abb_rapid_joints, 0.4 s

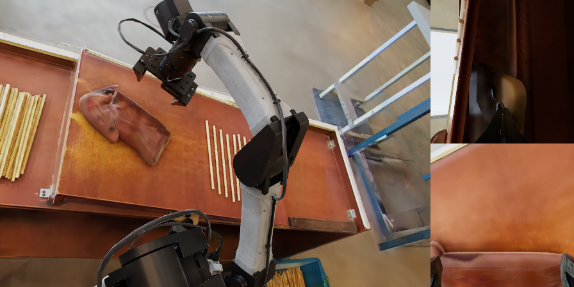R joints 18 131 129 -78 5 54, 465 -98 150, 20 -3 -98, -59 -80 -10, 92. L joints -80 125 32 70 -35 67, 167 -163 20, 70 -65 -31, -34 9 -94, 0. Camera 7 200 728, 40 -53 -75, -26 -85 47
T_ROB_R: MoveAbsJ [17.6,130.8,129.4,-78.0,5.1,53.8], vmax, fine, tool0;
T_ROB_R: g_MoveTo 92.0;
T_ROB_L: MoveAbsJ [-79.8,125.3,32.3,70.5,-35.0,66.9], vmax, fine, tool0;
T_ROB_L: g_MoveTo 0.0;

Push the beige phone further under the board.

T_ROB_R: g_MoveTo 92.6;
T_ROB_L: MoveAbsJ [-80.0,125.3,31.6,70.6,-33.5,66.9], vmax, fine, tool0;
